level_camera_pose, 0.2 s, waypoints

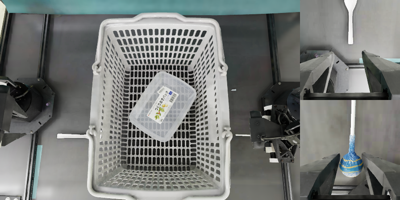R 311 694 55, -20 98 0, 2 0 100, 23. L -308 501 66, 29 96 0, 0 0 -100, 36. Camera 795, -3 97 24, 100 3 0
R578674264480598500502500600023 L423625266529596500500500400036

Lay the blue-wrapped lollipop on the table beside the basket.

R578680264482598500502500600000
